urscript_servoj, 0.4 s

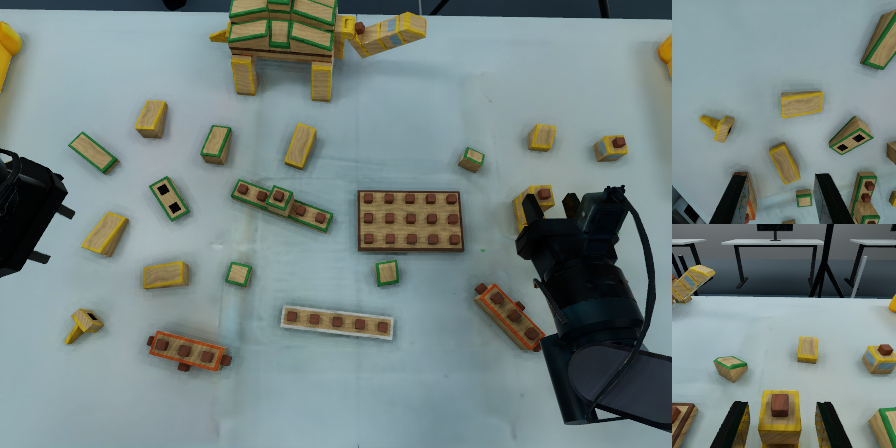R joints -30 -60 74 -94 68 61 48, 353 -300 77, 95 3 -31, 4 -100 0, 47. L joints -23 71 -13 -118 64 88 -18, 279 333 152, 0 0 -100, 94 -34 0, 47. Camera 154 0 623, 29 0 -96, 2 -100 1
servoj([-0.5157, -1.0464, 1.2854, -1.6327, 1.1795, 1.0642, 0.8343]) # right
rq_move(6) # right
servoj([-0.4031, 1.2389, -0.2185, -2.0587, 1.1173, 1.5332, -0.3174]) # left
rq_move(5) # left

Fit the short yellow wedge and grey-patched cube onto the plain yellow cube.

servoj([-0.7118, -1.2904, 1.2258, -1.8869, 0.5079, 0.8121, 0.4773]) # right
rq_move(1) # right
rq_move(0) # left
